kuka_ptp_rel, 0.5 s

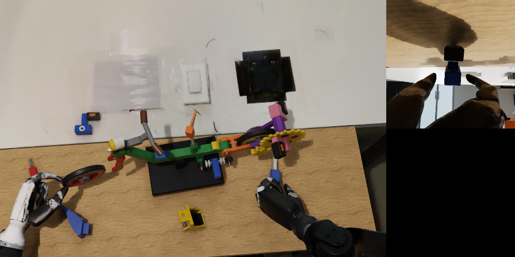R joints -36 -57 69 -35 -106 -5 31, 382 -203 47, 76 -23 -61, 26 96 -3, 39, tips 15 84 171, 14 138 190, 6 91 124, -8 97 116, -31 110 118. L joints -6 44 -14 -1 -27 -8 -2, 422 258 119, 30 -95 1, 95 30 6, 11, tips -11 101 161, -12 140 168, -3 110 116, 11 112 111, 35 114 109. Camera 139 15 1118, 35 -4 -94, -12 -99 0

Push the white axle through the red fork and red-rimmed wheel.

R: PTP_REL {A1 -0.10, A2 0.31, A3 0.10, A4 1.69, A5 0.13, A6 -0.02, A7 -1.06}
R: GRIP(0.0)
R: SET_thumb({thumb_x -0.6, thumb_y 5.3, thumb_z -1.9})
R: SET_index({index_x -0.5, index_y -9.6, index_z -1.6})
L: GRIP(0.0)
